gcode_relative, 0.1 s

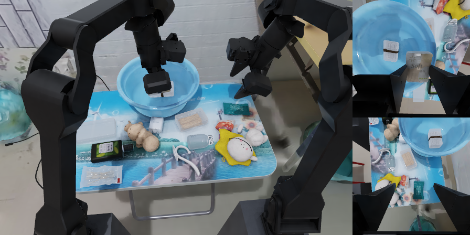R 337 -187 146, 3 40 -92, 99 -11 -1, 85. L 364 27 142, 1 -9 -100, -99 -11 0, 38. Camera -97 9 578, 61 -4 -79, -8 -100 -1

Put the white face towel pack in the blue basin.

T1 G91 G1 X0.0 Y0.0 Z0.0 A0.0 B0.0 C0.0 S85.5
T2 G91 G1 X7.8 Y0.0 Z-1.4 A-0.1 B0.0 C-0.3 S33.0
